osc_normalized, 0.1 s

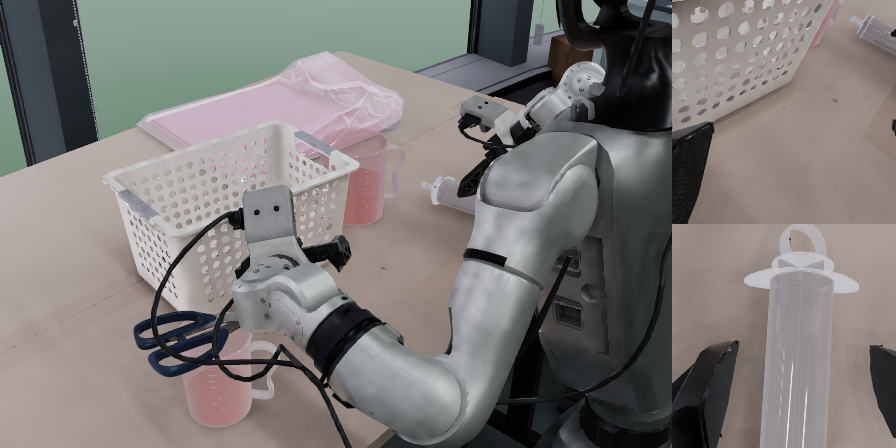R 298 -200 49, 59 12 -80, 19 -98 0, 66. L 259 167 114, 57 -75 -34, -71 -65 26, 84. Camera -294 655 602, 61 -60 -52, -70 -72 0

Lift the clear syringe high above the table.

[0.015, 0.002, -0.022, -0.003, 0.003, -0.004, -0.58, 0.000, 0.000, 0.000, 0.000, 0.000, 0.000, -1.00]
